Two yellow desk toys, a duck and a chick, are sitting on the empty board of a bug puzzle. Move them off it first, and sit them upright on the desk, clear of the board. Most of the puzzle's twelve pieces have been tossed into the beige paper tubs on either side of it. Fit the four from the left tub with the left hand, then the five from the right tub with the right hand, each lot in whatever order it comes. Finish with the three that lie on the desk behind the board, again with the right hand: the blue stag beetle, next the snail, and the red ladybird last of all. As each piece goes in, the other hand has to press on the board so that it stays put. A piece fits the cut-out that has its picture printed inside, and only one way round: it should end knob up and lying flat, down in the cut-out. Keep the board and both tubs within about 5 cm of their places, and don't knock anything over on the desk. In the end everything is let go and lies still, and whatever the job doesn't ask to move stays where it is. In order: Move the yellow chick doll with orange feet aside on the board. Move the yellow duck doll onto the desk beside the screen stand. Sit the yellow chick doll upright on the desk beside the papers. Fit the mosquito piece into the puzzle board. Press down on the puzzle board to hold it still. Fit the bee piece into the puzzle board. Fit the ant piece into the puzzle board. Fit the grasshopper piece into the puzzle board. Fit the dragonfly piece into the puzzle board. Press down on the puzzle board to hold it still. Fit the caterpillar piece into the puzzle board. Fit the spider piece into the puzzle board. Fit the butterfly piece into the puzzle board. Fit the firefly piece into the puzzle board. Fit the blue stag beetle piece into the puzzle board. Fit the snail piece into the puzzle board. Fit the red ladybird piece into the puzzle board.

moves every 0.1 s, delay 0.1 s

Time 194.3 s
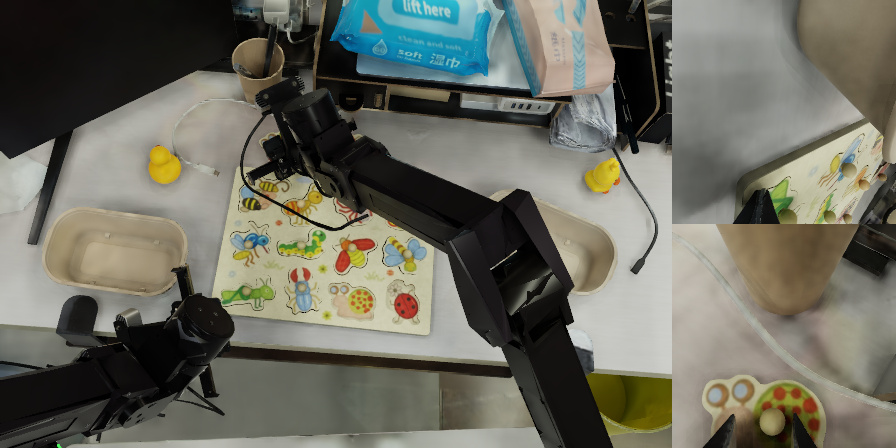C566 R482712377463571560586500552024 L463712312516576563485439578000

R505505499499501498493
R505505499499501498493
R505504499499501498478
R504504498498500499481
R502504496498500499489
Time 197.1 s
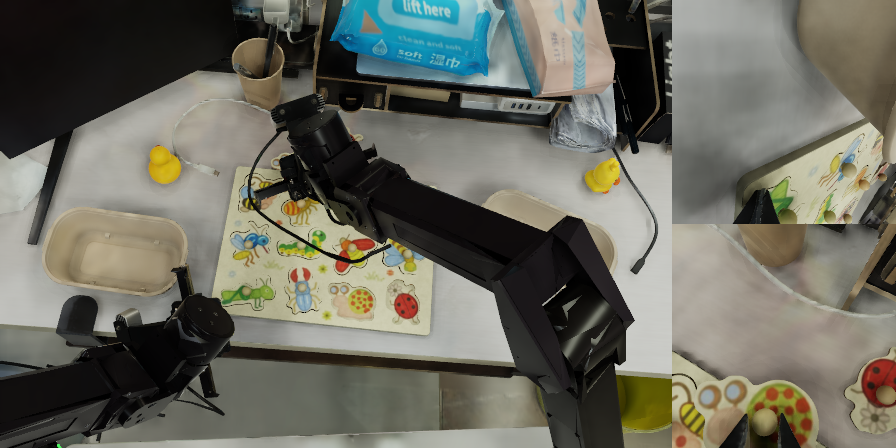C566 R490703361471574561592503540011 L463712312516576563485439578000

R515503467498513502490
R516504466498513502490
R516504468499513502490
R516503468499513501490
R517504466499514501490
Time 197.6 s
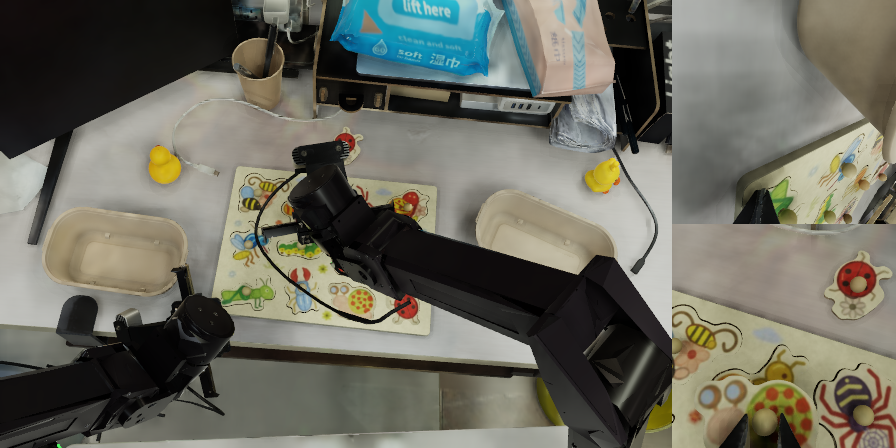C566 R496703345480574564597507523011 L463712312516576563485439578000

R517504466499513501490
R519506466499514501490
R520506465499514501490
R519506466499514500490
R519506469499513500490 L501501499
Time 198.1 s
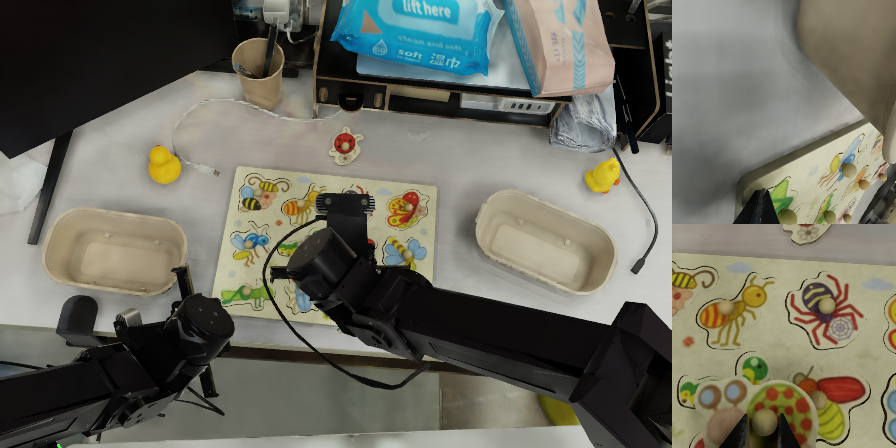C566 R501702328488574566599512504011 L463712312516576563485439578000

R518507473500512499490 L500503497499501500500
R517507477500510499490 L499503497498501501500
R515507481500508498490 L498504496
R513506486501507498490 L498505496
R511509491501505497490 L498506495497501501500
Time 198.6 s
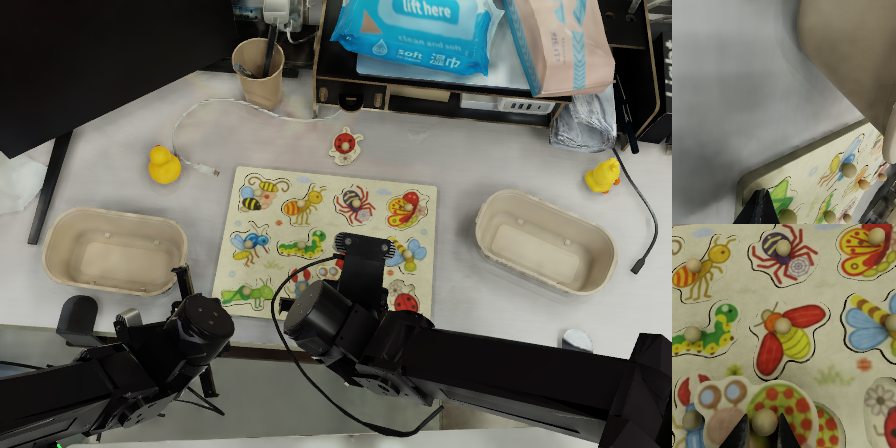C566 R505703317495574567598515491011 L463712312517576563485439578000

R509511495501503497490 L497506494497501502500
R508512497500502497490 L497506493496501502500
R507513498500502497490 L497507493496501502500
R507513497501502497490 L496508492496501502500
R507513497501502497490 L496508492496501502500
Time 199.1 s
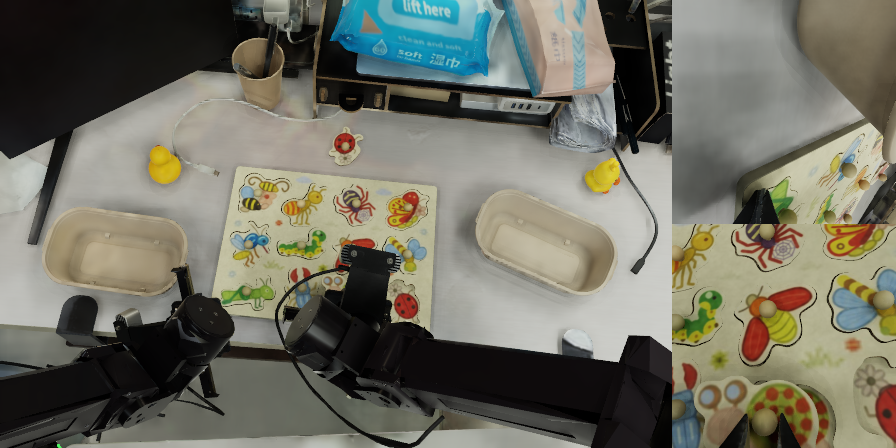C566 R507706315496574568598516488011 L463712312516576563485439578000

R506511498501502497490 L495509492495501502500
R506508499501502497490 L495509492495501503500
R506506499501501497490 L496509491495501502500
R507505499500501496490 L496509491496501502500
R507505500500501496490 L496509491496501502500
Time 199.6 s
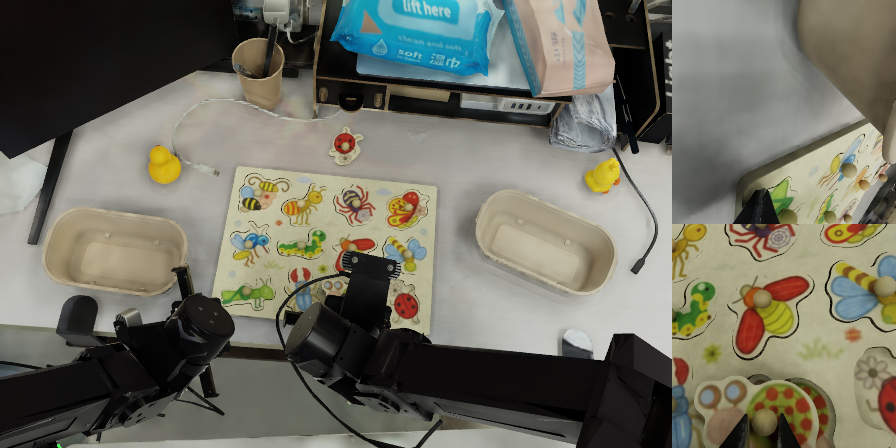C566 R507708314497573568598517487011 L463712312516576563485439578000

R506505499500501496490 L495509492496501502500
R506504500500501496490 L495509492495501503500
R505503500500501497490 L496508492495501503500
R503502500 L496509491495501502500
L496509491496501502500
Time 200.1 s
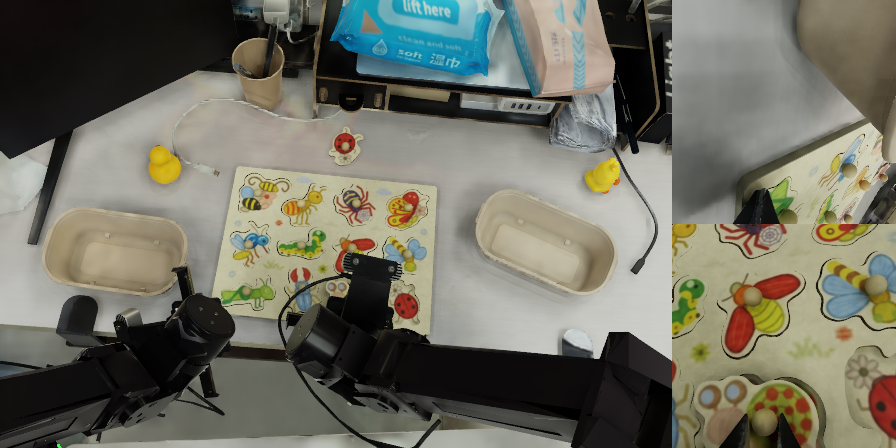C566 R508709314499573568598514486011 L463712312516576563485439578000

L496509492496501502500
L495509492495501502500
L495508492495501502500
L496509491495501502500
L496509491496501502500
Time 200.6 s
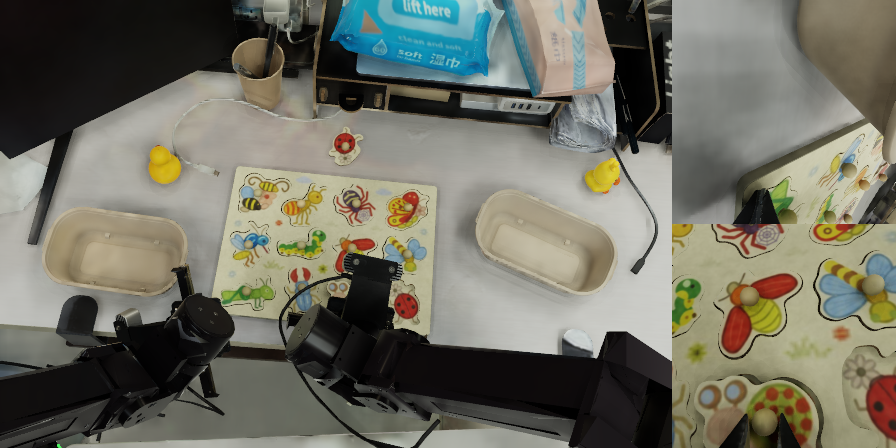C566 R508709314500573568598513486011 L463712312516576563485439578000

L496509492496501502500
R500503501 L495508492495501502500
R500506501 L495508492495501503500
R502504502 L496509491495501503500
R505502502 L496509491496501502500
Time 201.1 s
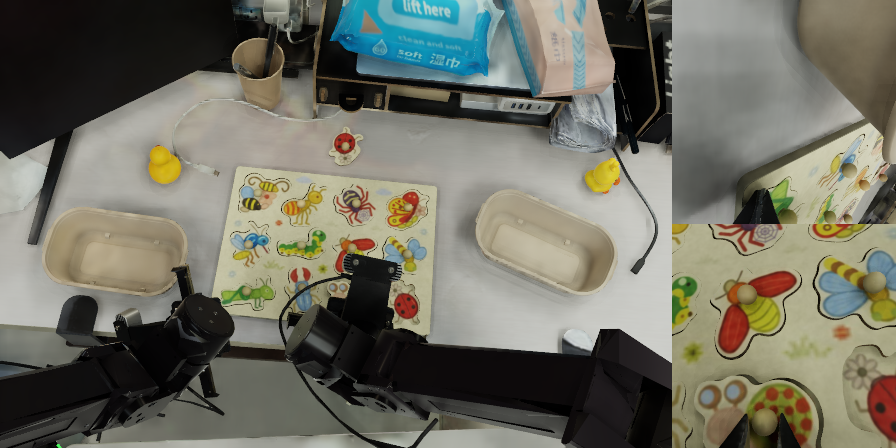C566 R509710314500574568598513486011 L463712312516576562485439578000

R503501501 L495509492496501502500
L495509492496501502500
R502502499500499500509 L496509492495501502500
R502503499 L496509491495501502500
R501504498499499499500 L496509491495501502500
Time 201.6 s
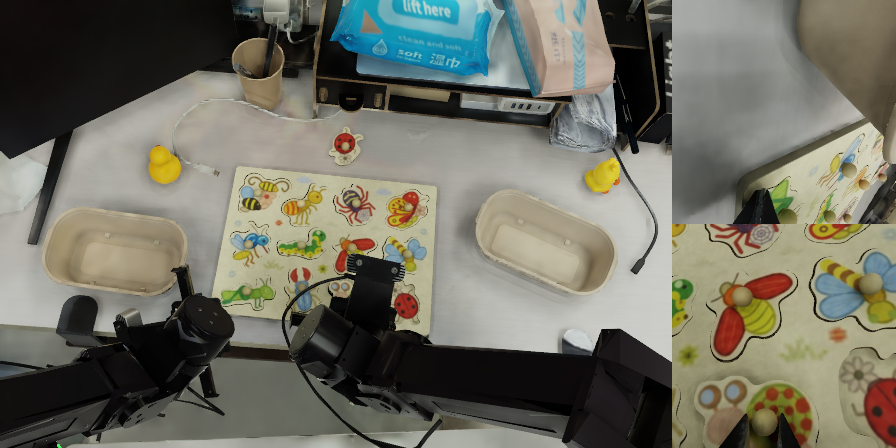C566 R509711315499573569598514486011 L463712312516576563485439578000

R500506497 L496509491496501502500
R501506497498500499500 L496509491496501502500
R502506497 L495508492495501503500
R500504498498500500514 L495509492495501503500
R499502499 L496509491495501502500
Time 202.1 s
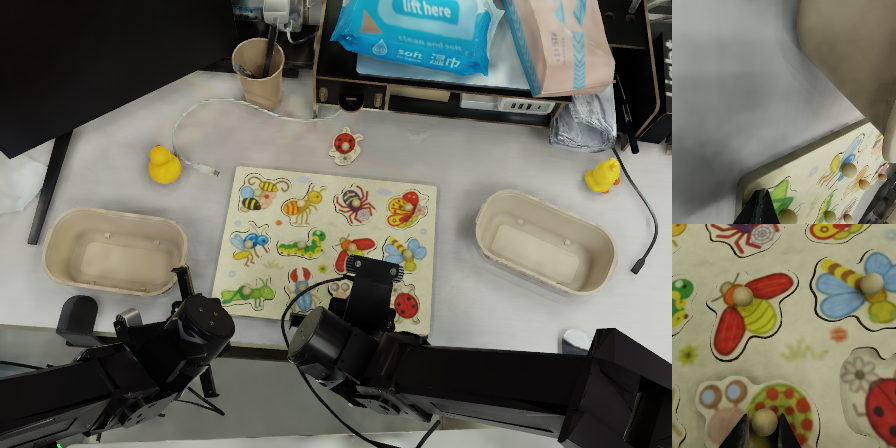C566 R509711315500572569598513486014 L463712312516576563485439578000

R499501499499499500496 L496508491496501502500
R499501499499499500491 L496508492496501502500
R498501499499499501495 L495509492496501502500
R499501499 L495509492495501502500
R499501499 L496508492495501502500
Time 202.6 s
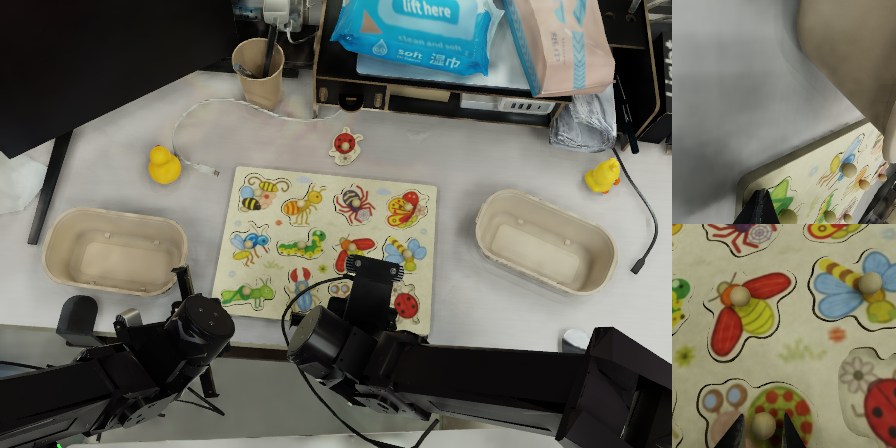C566 R509711315501573569598513485015 L463712312516576563485439578000

R498501498 L496509491495502502500
R498501499 L496509491496501502500
L496509491496501502500
L495509492495501503500
L495509492495501503500
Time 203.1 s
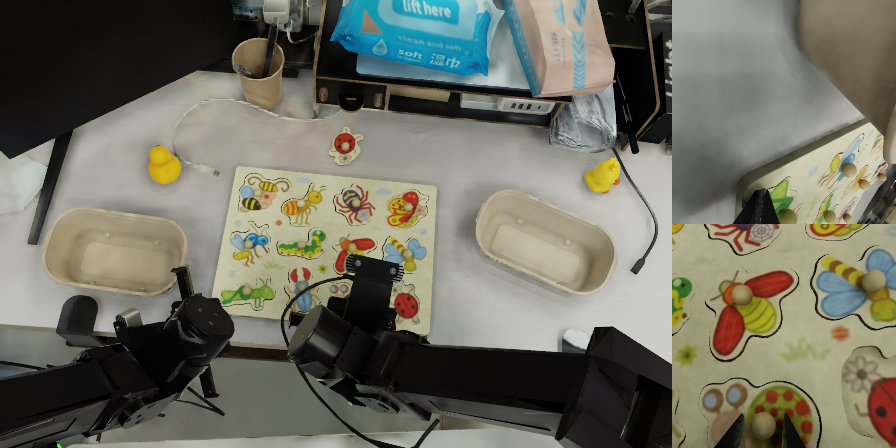C566 R509711315500573569598514486015 L463712312516576563485439578000

L496509492495501502500
L496509491496501502500
L496508491496501502500
L495508492496501502500
L495509492495501502500
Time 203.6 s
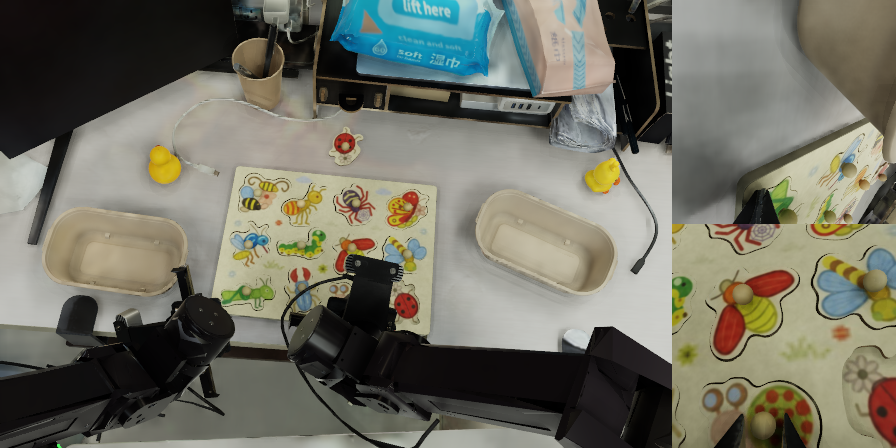C566 R509711315500573569598514486015 L463712311516576563485439578000

L496509492495501502500
R500497500500500500510 L496509491495501502500
R500495500500500500510 L496508491495501502500
R501480500500500500506 L496509492495502502500
R501466501 L496509492495502502500
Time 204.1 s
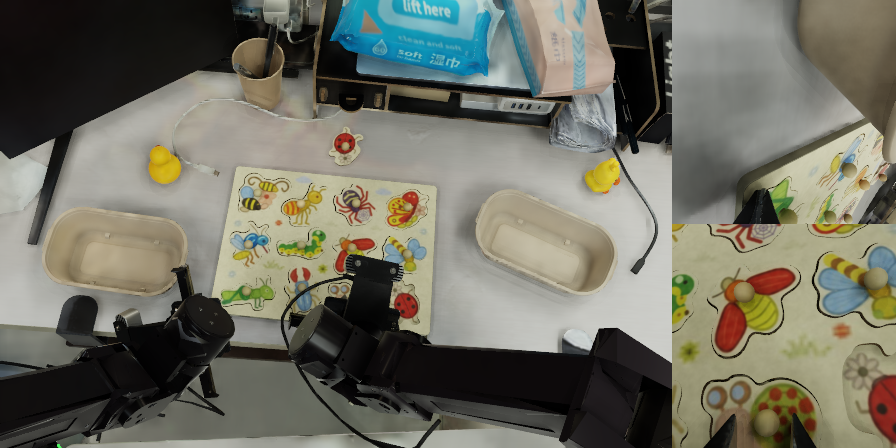C566 R509710314499574567598514486024 L463712311516576563485439578000

R500463503 L496509491496501502500
R502480501502484482500 L496509491496501502500
R504493501503467465500 L495508492496501502500
R502498516502468471500 L497506494496501502500
R500498533501477484500 L499504496497501501500
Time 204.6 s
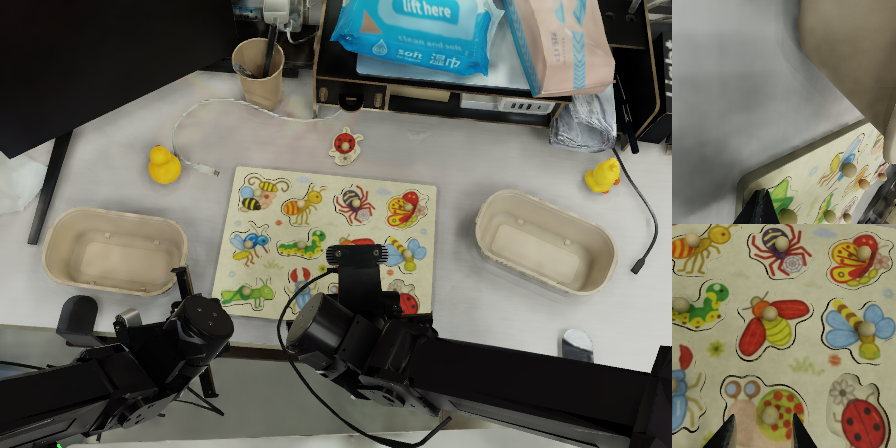C566 R509701314498574567599493510024 L463712311517576563485439578000

R498497534500486494500 L500503496
R496497534500487496500 L501501498499501500500
R495498536499486496500 L502500500500500499500
R497498534499488496500 L502499501501500499500
R497498534500487496500 L502499501
